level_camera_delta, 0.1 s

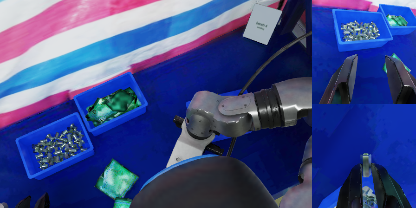R 79 693 186, -1 99 -16, -90 6 43, 11. L -218 639 81, 8 50 86, 93 -35 12, 34. Camera 768, 0 92 39, 100 0 0

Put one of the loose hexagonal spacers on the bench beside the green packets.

R463519461507482502489 L500500500500500500501
